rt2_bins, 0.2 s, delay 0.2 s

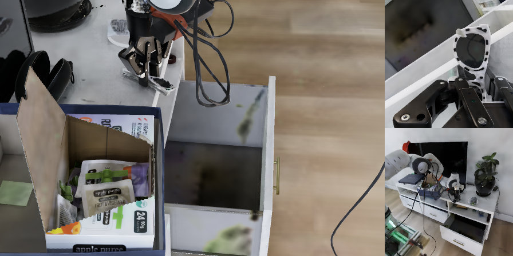R 658 -231 14, 1 0 -100, 54 84 0, 27. Camera 432 829 747, 10 -77 -63, -99 -13 0

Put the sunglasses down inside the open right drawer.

0 128 128 128 128 128 128 255
